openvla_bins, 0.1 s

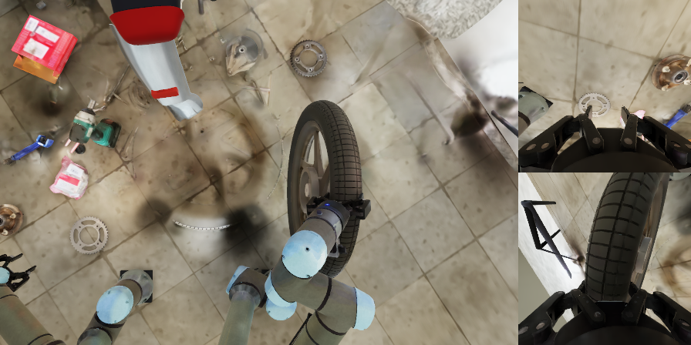R 227 63 821, 48 -30 82, -87 -2 50, 84. L -875 337 1165, 26 -26 93, -72 -69 0, 64. Camera 1374, 2 -3 -100

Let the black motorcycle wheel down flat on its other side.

130 128 128 128 127 129 175 128 128 128 128 128 128 186
